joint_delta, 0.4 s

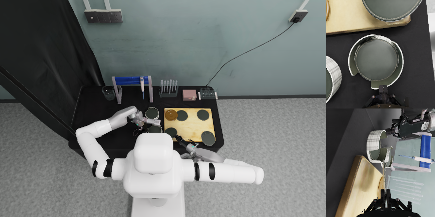R joints -6 77 -53 -123 -46 12 -18, 306 -136 90, 67 66 -34, 24 24 94, 4. L joints -65 40 87 -98 -13 47 -54, 367 82 44, -1 -28 -96, -100 5 -1, 0. Camera -153 -29 1329, 49 -1 -87, 2 -100 2

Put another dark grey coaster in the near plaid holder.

R642338499543447367711496
